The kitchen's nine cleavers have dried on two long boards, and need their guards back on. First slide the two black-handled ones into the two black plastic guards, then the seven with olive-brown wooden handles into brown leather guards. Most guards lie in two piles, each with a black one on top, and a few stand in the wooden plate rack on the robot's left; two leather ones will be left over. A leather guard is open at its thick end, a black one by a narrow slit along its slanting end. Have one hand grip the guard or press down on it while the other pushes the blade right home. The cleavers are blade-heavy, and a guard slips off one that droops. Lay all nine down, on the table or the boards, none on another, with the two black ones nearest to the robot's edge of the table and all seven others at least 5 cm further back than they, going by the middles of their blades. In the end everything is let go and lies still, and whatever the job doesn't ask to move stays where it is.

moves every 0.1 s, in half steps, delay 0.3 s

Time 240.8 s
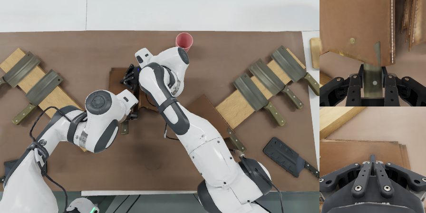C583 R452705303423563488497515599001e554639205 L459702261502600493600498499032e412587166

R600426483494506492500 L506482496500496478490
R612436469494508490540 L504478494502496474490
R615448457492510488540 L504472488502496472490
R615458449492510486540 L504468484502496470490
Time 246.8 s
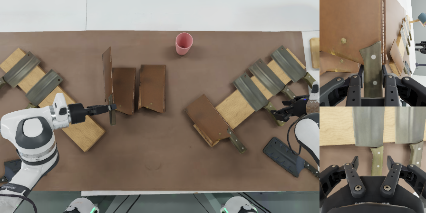C583 R629691271492599512582499558064e611581155 L451682272582552524556418489032e395582156

R514510482500510502500 L524466466502502492490
R512510488500508502500 L524466466502502492490
R510508490500508500500 L524466466502502492490
R510510494500508502500 L524466466502502492490
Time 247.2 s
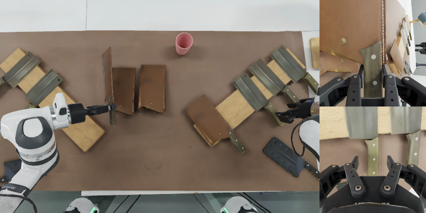C583 R632693269493599511583500556064e611581155 L451682272582552524556418489032e395582156

R508512496500508502500 L524466466502502492490
R506514498500508502500 L520468470504502492490
R504512498500506502500 L514468480504500494490
R504506500502506502500 L506472490
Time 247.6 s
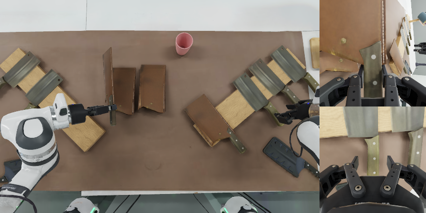C583 R633695268493599511583499555064e611582155 L453681269583552523555417488032e394582155

R502500500502506504500 L502478498
R502496498502506504500 L502482502
R500492498502504504500 L502484504
R500492498502504504500 L502484504
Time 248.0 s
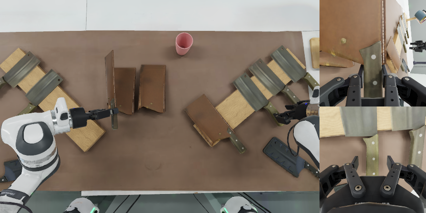C583 R633697269494599511584498555064e610582156 L454680267583550523554417488032e392582152

R500492496500504504500 L502484504
R500492496500504504500 L502484504
R500492496500504504500 L502486504
R500492496500504504500 L502486504
R500492496500504504500 L502488504
R500492496500504504500 L502490504
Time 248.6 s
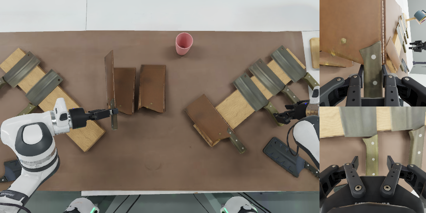C583 R633697269494599511584498555064e610582157 L454679267583550523554417487032e392582152

R498492496500504504500 L502492504
R496492498 L502492504
R494492498 L502492504
R494492498 L500494504
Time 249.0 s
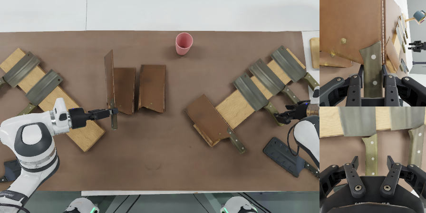C583 R634697268494599511584499554064e610582157 L454678267583550524553416487032e392582151

R496492498 L500496504
R496492498
R496492498
R496492498
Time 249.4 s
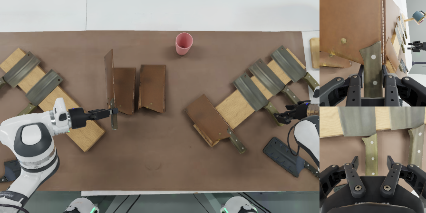C583 R634697268494599511584499554064e610582157 L454678267584549524553416487032e391582151

R494504500 L484500494498504500490
R494518502 L470500484498508500490
R494528502 L446500469498516500490
R498536502 L425500451498524502490
R504540504 L419500445498526502490
R508542506 L413500439498528502490
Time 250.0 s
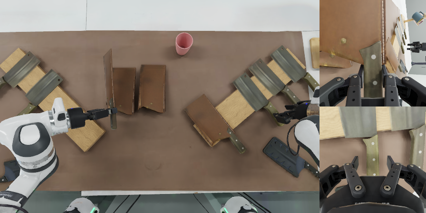C583 R632698268491599512585501552064e610582157 L451678266584549522552416486032e390582151

R510540508502496494500 L413500435498528502490
R512538508502496494500 L411502431498530504490
R512532506502496494500 L431504445498524504490
R512530506500496494500 L429502445498526504490
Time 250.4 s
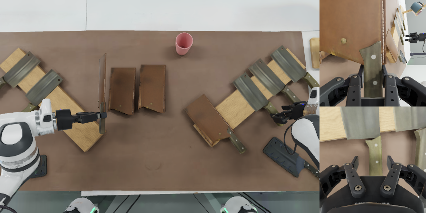C583 R631701268490599511586502552064e609582159 L441677261586549514550416481032e388582149

R512530506500496494500 L425504443496528504490
R510532506502496494500 L415504437496530504490
R512530506502496494500 L425506449496524506490
R512532506500496494500 L421510449494524506490
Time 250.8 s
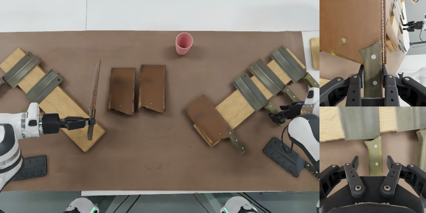C583 R631703269491599511585502552064e608582161 L430676253588548504547416475032e385582148

R512532506 L419512445494528506490
R512532506500498494500 L409514439492532506490
R512528506502498494500 L421518451492526508490
R512528506502496494500 L417520451492526508490
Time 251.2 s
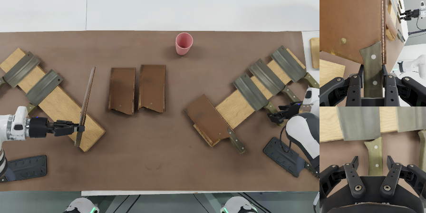C583 R631706269490599511585502552064e606583163 L420675247588548495544416470032e384582148

R510526506502496494500 L413520445490528510490
R510528504500496494500 L405518437490532508490
R510526504500496494500 L417518449490526508490
R510524504500496494500 L413518447488526508490
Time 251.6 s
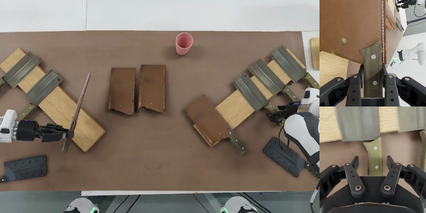C583 R631707269490599512586502552064e605583164 L410675241586549487542416465032e384582151

R512522504502496494500 L411518443488528508490
R512518504502496494500 L405516435488530508490
R510518504502496494500 L401524437486532510490
R510518504500496494500 L403530437482534510490
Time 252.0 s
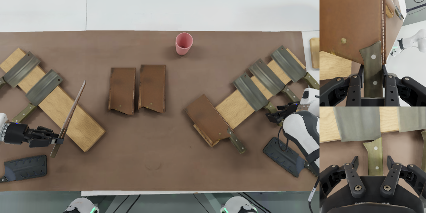C583 R631708269490599512586502552064e605583165 L400675235584550478539417460032e385583155

R510518502500496494500 L425550451476534514490
R510518502500496494500 L448566465472534516490
R510518502500496494500 L474572472478528524490
R510518502500496494500 L488572472486526530490
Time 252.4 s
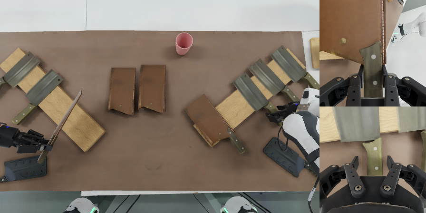C583 R631708269491599512586502552064e605583165 L391677230580551469536417457032e387584161

R510518502500496494500 L500560468500518538490
R510518502 L508546462515512542490
R506514502 L513532454523506542490
R502508502 L521520446528502540490
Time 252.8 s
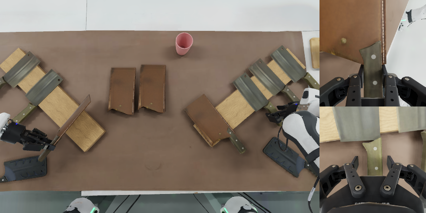C583 R632708270491599512585501552064e604583165 L390688230569560459542421455032e390585166

L525520444530500538490
L527524444530500538490
L521530450530500538490
L511534458530500538490
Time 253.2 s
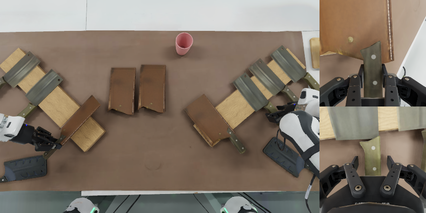C583 R632710270493599511585500553064e603584167 L393695229550581469557442441032e383583148

L502536464528500538490
L498538468526498538490
L492536474524498536490
L488532478522498534490
